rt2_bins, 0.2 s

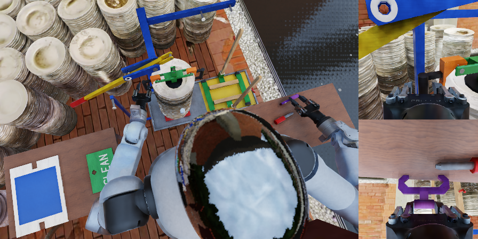R 215 -592 532, 89 14 -43, -16 99 0, 40. L 508 114 515, 90 -29 -33, -32 -95 -3, 42. Camera 50 58 1474, 22 -6 -97, -28 -96 0

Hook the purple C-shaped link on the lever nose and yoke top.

0 128 128 143 128 128 128 255 109 135 136 128 128 128 151
